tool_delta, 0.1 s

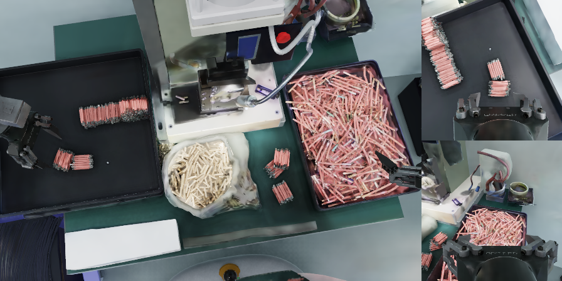R 359 843 265, -37 57 73, 90 0 45, 102. L -329 932 266, 25 97 -7, -24 -1 -97, 64. Camera 1012, 0 95 30, 100 0 0

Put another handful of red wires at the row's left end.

L499505499499500503501
